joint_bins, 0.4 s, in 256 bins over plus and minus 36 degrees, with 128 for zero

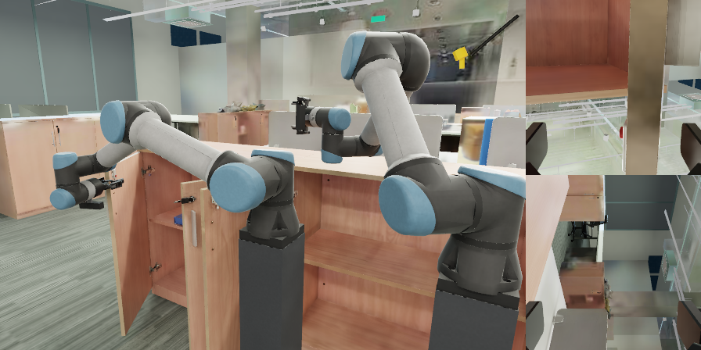R joints -141 -47 91 -224 -69 -90, 478 430 603, 49 87 0, 0 0 100, 85. L joints -88 -19 46 -27 -198 -1, 72 1080 329, 94 34 0, -34 94 -1, 85. Camera -803 -215 678, 83 51 -22, 53 -85 0

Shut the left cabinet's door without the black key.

128 128 128 128 128 128 254 125 120 146 118 125 128 255
